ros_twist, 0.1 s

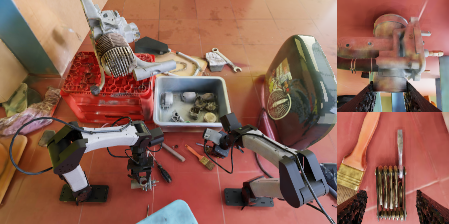R 210 -217 48, 13 33 -93, 93 -36 0, 58. L 44 94 92, -60 -9 -80, 14 -99 1, 33. Camera -169 -14 946, 54 1 -84, 2 -100 0

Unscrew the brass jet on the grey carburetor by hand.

right_twist: {linear: {x: 0.001, y: 0.212, z: 0.017}, angular: {x: 0.54, y: 0.18, z: -0.93}}
right_gripper: {position: 0.051}
left_twist: {linear: {x: 0.082, y: 0.058, z: 0.049}, angular: {x: -0.48, y: -1.02, z: -0.21}}
left_gripper: {position: 0.000}
